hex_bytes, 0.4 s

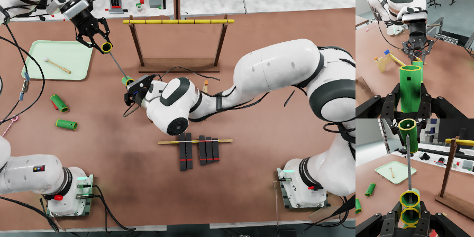R -201 772 436, -54 50 68, 79 2 61, 39. L -294 675 555, 55 64 -53, -75 11 -65, 40. Camera 1039, -2 93 36, 100 2 0

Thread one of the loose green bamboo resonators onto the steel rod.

808806804800800800FFF82B7FA7CC7DD6E37F3FFE
